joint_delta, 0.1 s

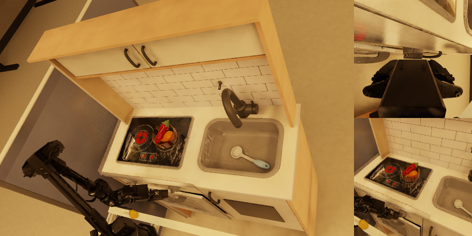R joints 54 46 55 101 -44 -54, 157 31 31, 40 -63 -66, 4 -71 70, 48. Camera 8 -497 813, 41 54 -74, 28 -84 -46

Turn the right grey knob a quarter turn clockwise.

R482511499481500516501
